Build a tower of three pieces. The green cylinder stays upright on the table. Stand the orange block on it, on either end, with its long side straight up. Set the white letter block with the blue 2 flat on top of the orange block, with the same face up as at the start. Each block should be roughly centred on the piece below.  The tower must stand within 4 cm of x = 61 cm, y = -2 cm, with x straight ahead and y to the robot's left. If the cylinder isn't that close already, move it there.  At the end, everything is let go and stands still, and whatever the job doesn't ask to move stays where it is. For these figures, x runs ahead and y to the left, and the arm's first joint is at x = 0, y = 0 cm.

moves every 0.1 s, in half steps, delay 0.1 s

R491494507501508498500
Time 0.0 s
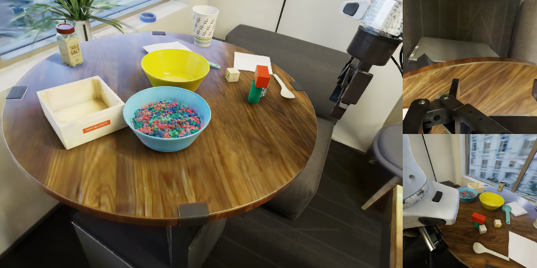C541 R575583367485598487461482409087e675483304

R482486514501518498500
R466474527500532494500
R450464539501544492500
R441458546502550490500
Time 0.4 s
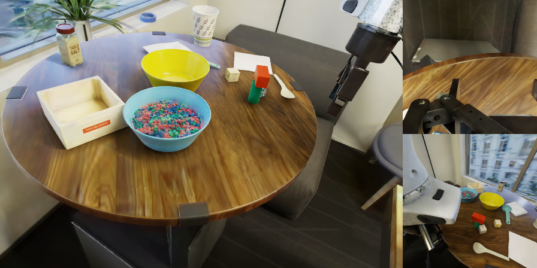C541 R572581369485598489451483415087e673483305

R438458549500554489500
R439462551498554488500
R441468552496556488500
R441478552496556488500
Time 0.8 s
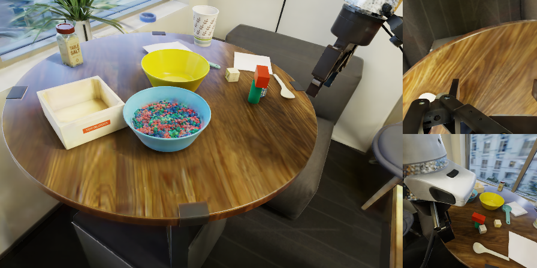C541 R563575375486599495430486430087e665482307

R442486550496556488500
R440492549496556488500
R440494549496556488500
R440494549496556488500
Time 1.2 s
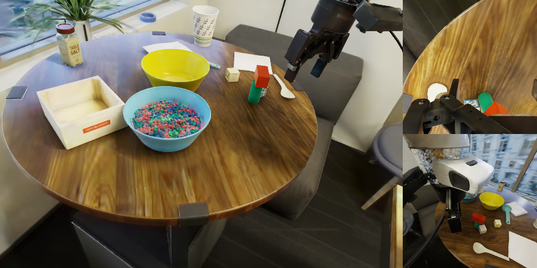C541 R555574382489599498413489452087e655481310

R440494549496558488500
R440494549496558488500
R442494548496554488500
R455496538498540488500
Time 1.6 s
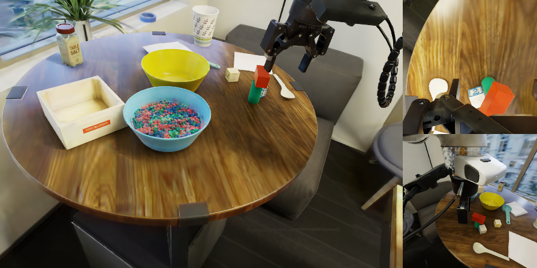C541 R547573388493600500403493478087e645482314

R461496534497534490500
R467496530497532490500
R472494528498530493500
R475492525498526493500
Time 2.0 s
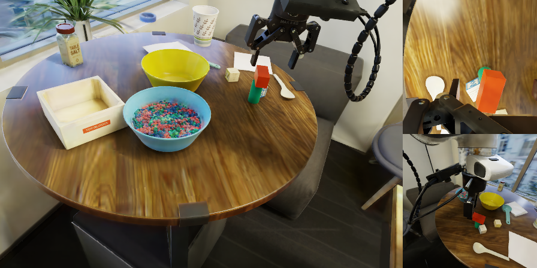C541 R542574392496600500400496493087e637484317

R481494521498520493500
R484494518498518495500
R484494518498518495500
R484494518498518495500
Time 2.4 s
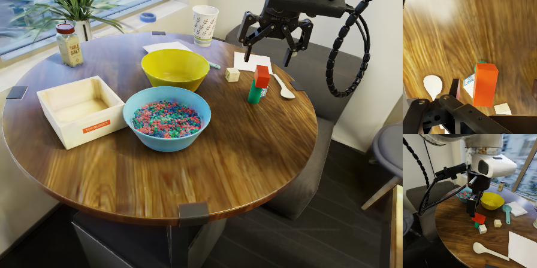C541 R539574394498600500400498502087e633485319

R485494516498518495500
R489494513498514495500
R493494508498508495500
R496494505499506497500
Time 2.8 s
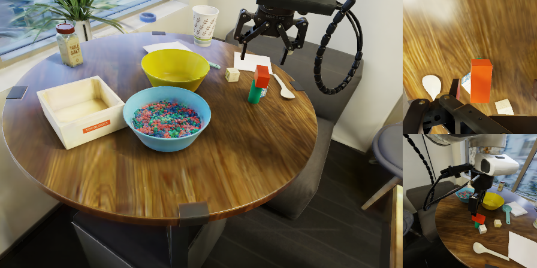C541 R538574395499600500400499508087e631486320

R499494504
R499494502
R499494502
R501496503
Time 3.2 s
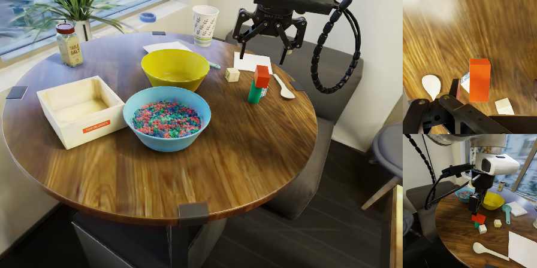C541 R537573396499600500400499509087e630486321

hold
hold
hold
hold
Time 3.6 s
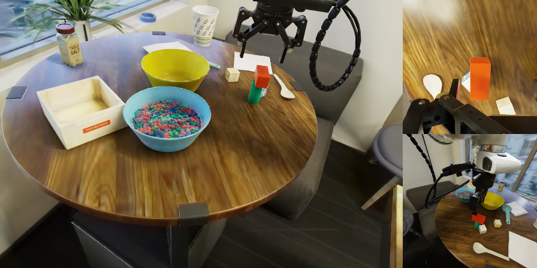C541 R538573396500600500400500510087e630486321

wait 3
R508512507
R516524515
R521550519500498500494
R522574520500496500494
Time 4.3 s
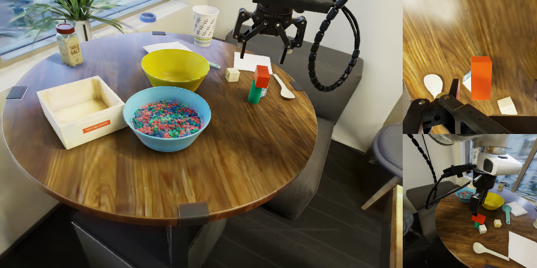C541 R539575397501600499401501511085e629487322

R516588513501494503489
R510592508501494503493
R506574502500494504492
R503556499500494504500
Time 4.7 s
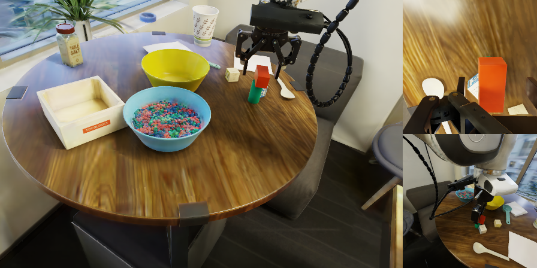C541 R541587399503600499401503511073e627488323

R503530499502494507500
R501514498502494507500
R501506498502494507500
R501502498500494506500
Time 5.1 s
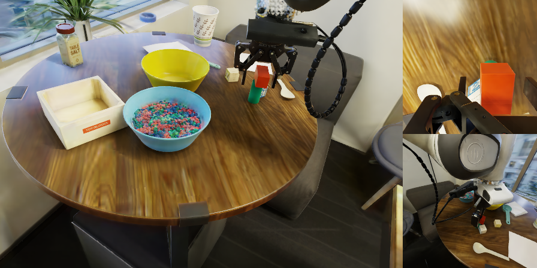C541 R541590399503600500401503511071e626488324

R501502498500494506460
R501502498500494506460
R503504497500496506460
R504502495500498504460
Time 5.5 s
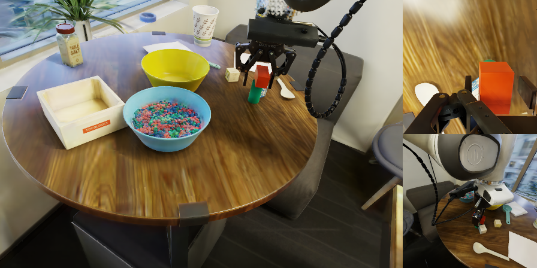C541 R540591400501600500400501509050e626488324

R505498493501500503460
R503494493499500502460
R500494494499500502468
R500496496500500500470
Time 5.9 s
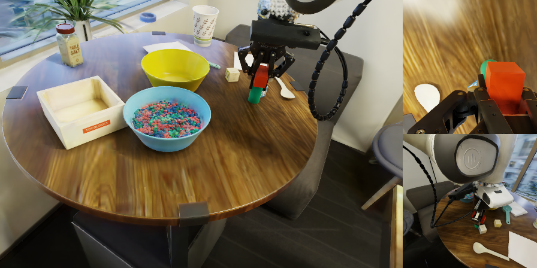C541 R541591399500600500400500509030e627488324

R499498497500500500470
R498500499501500498470
hold
hold
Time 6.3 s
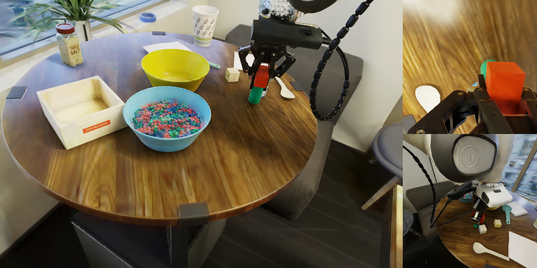C541 R541591399500600500400500508030e627488323

R500502504
R500502504
R497490501
R493480497
R478470485
R465460475
R451466461
R445476455
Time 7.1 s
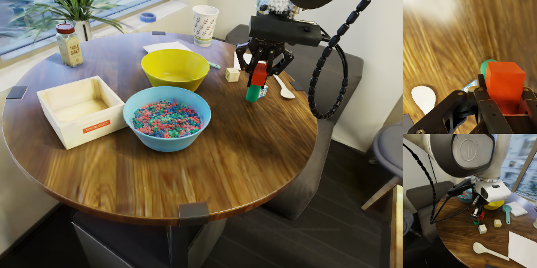C541 R537587396499600500400499507030e627488322

R450486459
R457500466
R464508477
R469514486500504496490
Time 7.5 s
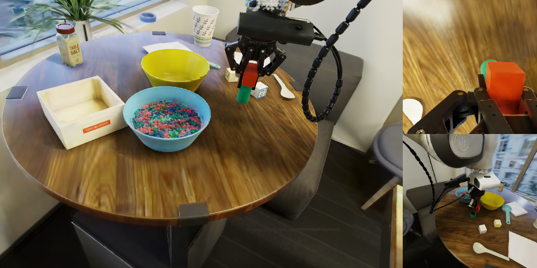C541 R530586389498600500400498507030e626488321

R473516492500504496490
R475518497
R478518500
R480520503
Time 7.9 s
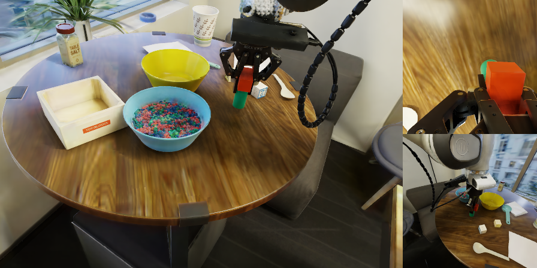C541 R529588387499600499400499507030e624488321

R480518503
R481518505
R481516505
R483512506
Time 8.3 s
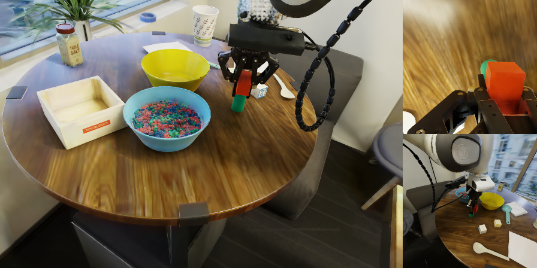C541 R528590387500600499400500507030e623489321

R483510504
R483506504
R483504504
R483504504
R483504504
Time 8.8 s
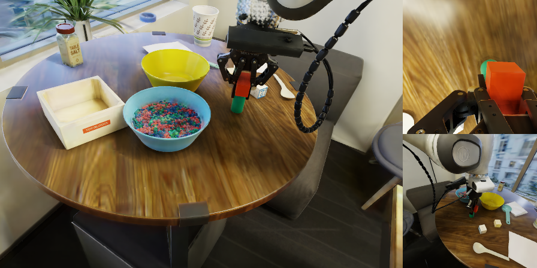C541 R528591387500600500400500507030e622489322

R486504503
R490504505
R495502507
R500500506
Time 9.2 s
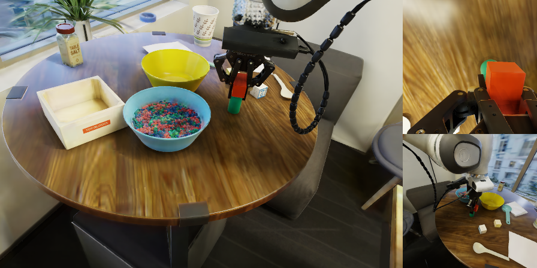C541 R526591387500600500400500508030e621490322

R502500505
R504498501
hold
R503498497
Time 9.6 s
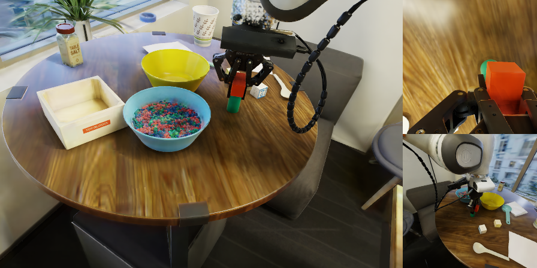C541 R526591388500600500400500509030e621490322

R503498497
R503498497
R503498499
R503498499
R503498499
R503498499
R503498499
R503498499
R503498499
R503498499
R503498499
R503498499500500500524
R503498499500500500524
R503498499500500500524
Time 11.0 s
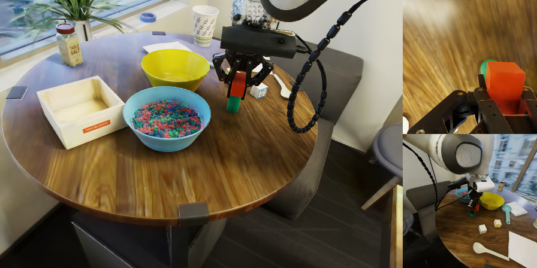C541 R526591387500600500400500509037e621490322

R504500500500500500517
R505502498500500500509
R505504498
R505504498
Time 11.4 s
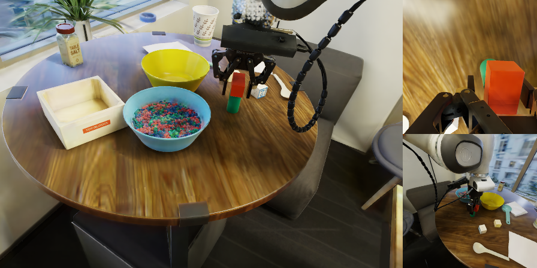C541 R526591387500600500400500509054e621490322

R505504498
R503504499
R503502499
hold
hold
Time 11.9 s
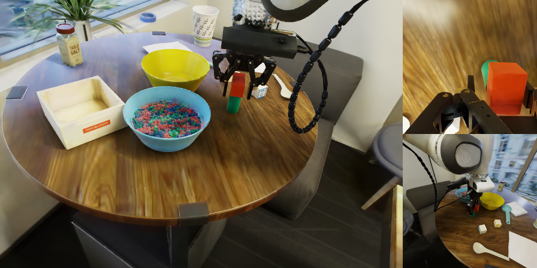C541 R526591387500600500400500509054e621490322

R499494502496500500509
R497490501489500500509
R497486501478500502515
R492480499466498504508
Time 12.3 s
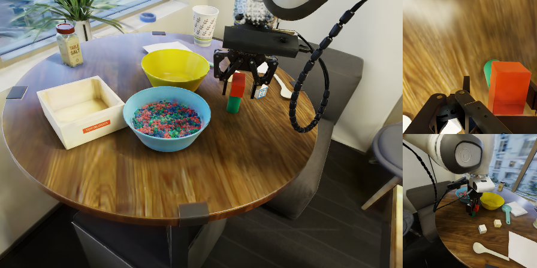C541 R528591387500600497400501510064e622490323

R485478500457498507507
R479482505450498506500
R472490506446498507500
R467496508444498506500
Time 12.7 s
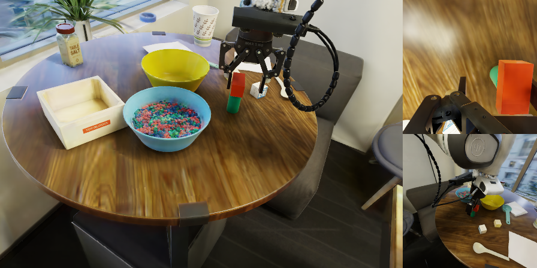C541 R530586385498596471401501510071e620493328

R464498509444496506500
R462498509444496506500
R462496509445496508500
R464496509445496508500
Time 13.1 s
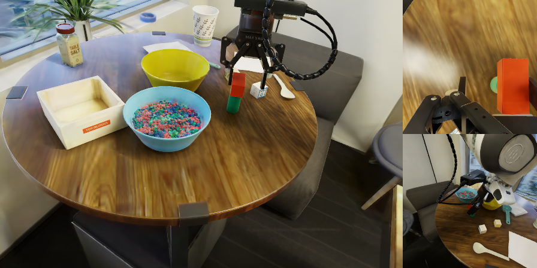C541 R530584385496586449401501510071e615499336

R466498510452498507500
R467500513458498507500
R468502511472496506500
R468504509483496504500
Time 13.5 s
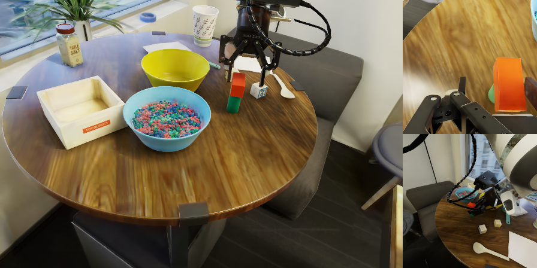C541 R529583385494573432401501510071e611507345

R472504506490496503500
R473502502495498502500
R476502501
R480504503
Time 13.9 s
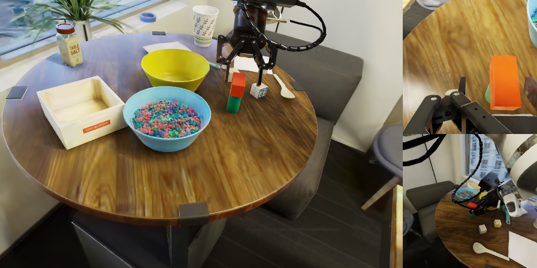C541 R528583385494572431400501509071e610510348

R483506504
R487506506
R491502505
R497498503
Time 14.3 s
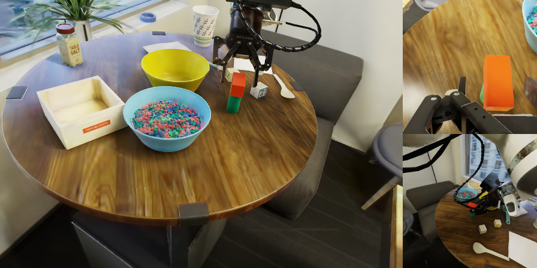C541 R525584386494570429400500509071e609512349

R499494502
R503494499
R503496499
R503498497
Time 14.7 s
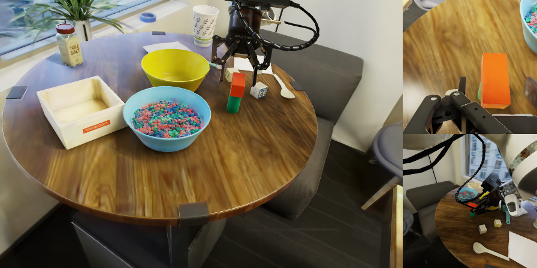C541 R525584386494571429400500509071e608513350

R503498497
R503498497
R503498497
R503498497
R503498497
R503498497
R503498497
R503498497
R503500497
R503500497
